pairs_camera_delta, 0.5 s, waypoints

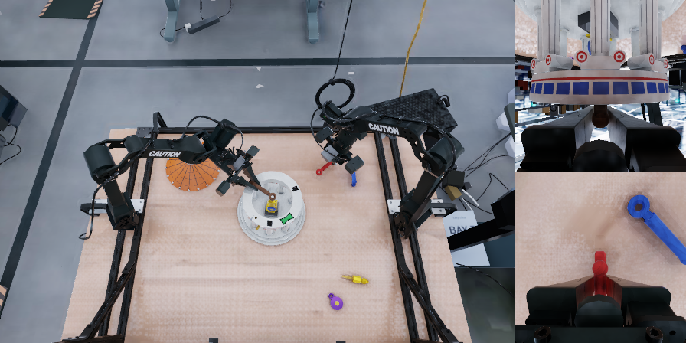R 268 -38 1098, -11 49 86, 62 71 -33, 13. L -4 45 953, 77 63 9, 58 -75 31, 13. Camera 1040, -2 -41 -91

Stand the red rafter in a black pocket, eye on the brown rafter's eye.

R: position x=-111 y=+35 z=-160 rotation rx=-4.2 ry=-8.4 rz=+15.0 grip=-13 | L: position x=+0 y=+0 z=+0 rotation rx=+0.0 ry=+0.0 rz=+0.1 grip=-13
